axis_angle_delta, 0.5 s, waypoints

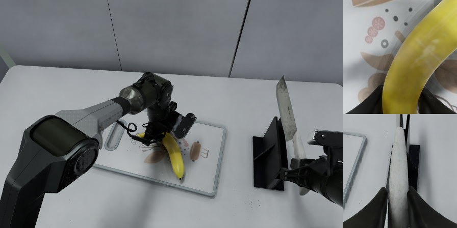R 283 -237 185, 64 11 -76, 8 -99 -8, 18. L 413 76 28, 2 -3 -100, -90 44 -3, 34. Camera 18 8 710, 57 6 -82, 10 -99 0

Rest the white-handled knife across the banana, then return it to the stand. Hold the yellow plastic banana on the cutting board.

right position: -0.7 0.4 0.5; rotation: -0.04 -0.15 0.99 26.5; gripper: 0.0
left gripper: 0.0
